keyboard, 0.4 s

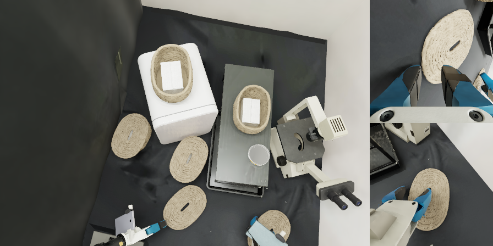R 365 1197 -157, 45 76 46, 77 -7 -64, 74. L -105 1193 -142, 67 68 30, 62 -73 29, 29. Camera 1232, 0 96 28, 100 0 0

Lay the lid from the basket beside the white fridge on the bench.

R> r54 s1 x1 L> a11 r21 w38 i3 q8 l2 z6
